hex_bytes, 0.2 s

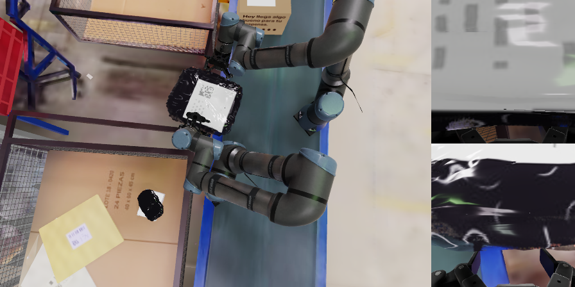R 7 1189 535, -17 85 -49, -94 1 34, 88. L -91 1193 270, 12 94 32, 94 0 -34, 87. Camera 1662, 0 99 17, 100 0 0

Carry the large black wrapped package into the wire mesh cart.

83A86A8298088027F90007C47AF7ED8097EB7E300F
